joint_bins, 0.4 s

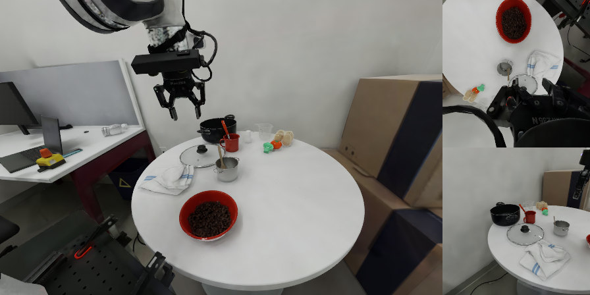R joints 7 -15 -11 -147 3 141 -36, 465 -15 286, 15 8 -99, -51 86 0, 62. Camera 133 -346 399, 75 49 -44, 51 -86 -7

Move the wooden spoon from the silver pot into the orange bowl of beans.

132 161 119 148 155 136 78 158
